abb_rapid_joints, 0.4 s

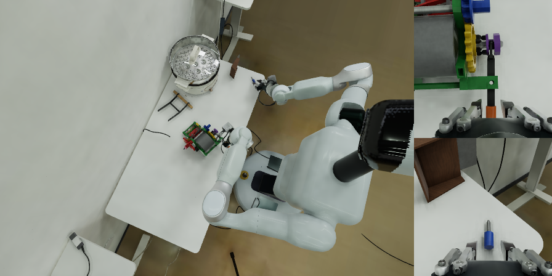R joints -92 28 20 105 89 4 50, 352 -551 19, 52 -48 -71, -68 -73 0, 35. L joints -15 -79 78 -97 -142 20 -68, 392 -81 77, 20 -7 -98, -45 -89 -3, 27. Camera 390 213 1336, 9 -21 -97, -93 -37 0
T_ROB_R: MoveAbsJ [-91.7,28.5,20.5,104.7,89.2,3.6,50.2], vmax, fine, tool0;
T_ROB_R: g_MoveTo 35.1;
T_ROB_L: MoveAbsJ [-14.8,-78.6,77.6,-96.6,-142.3,20.4,-67.6], vmax, fine, tool0;
T_ROB_L: g_MoveTo 27.5;

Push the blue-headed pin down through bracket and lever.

T_ROB_R: MoveAbsJ [-89.9,29.3,19.4,102.7,88.8,3.0,49.3], vmax, fine, tool0;
T_ROB_R: g_MoveTo 35.7;
T_ROB_L: g_MoveTo 28.2;
